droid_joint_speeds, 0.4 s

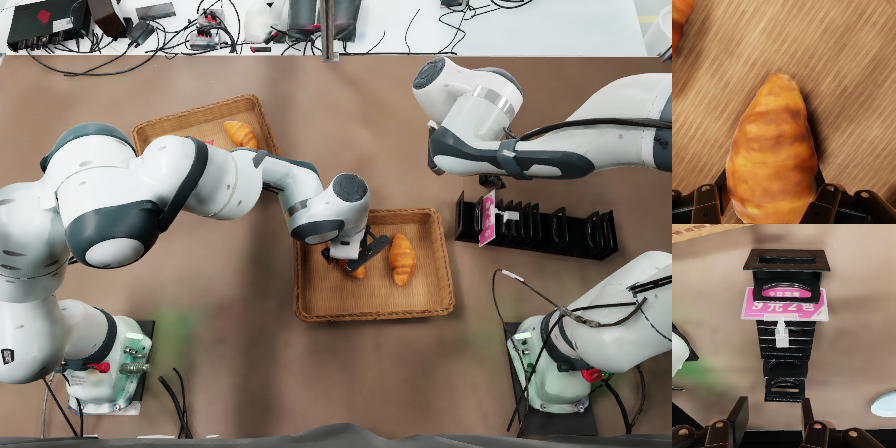R joints 41 -8 0 -133 -24 94 -34, 332 -391 259, -9 -61 -79, 99 -13 -2, 45. L joints -63 36 -5 -110 7 145 69, 239 -41 19, 0 1 -100, -62 78 0, 63. Camera -180 -18 1075, 43 0 -90, 0 -100 0

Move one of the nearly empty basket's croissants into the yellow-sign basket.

[0.00, 0.00, 0.00, 0.00, 0.00, 0.00, 0.00, 0.49, 0.00, -0.05, -0.01, -0.01, -0.01, -0.04, 0.01, 0.74]
